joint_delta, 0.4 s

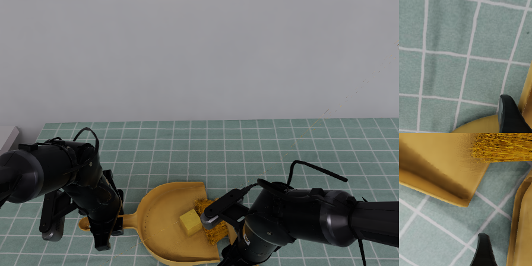R joints 51 111 -66 -5 41 19, 246 -16 24, 11 6 -99, 59 -81 2, 56. L joints -12 96 -52 -1 43 -109, 298 236 58, 9 -6 -99, 98 16 8, 28. Camera 32 58 591, 69 3 -73, 1 -100 -2

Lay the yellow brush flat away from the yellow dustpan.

R496510501504487503501 L500500500500500500472
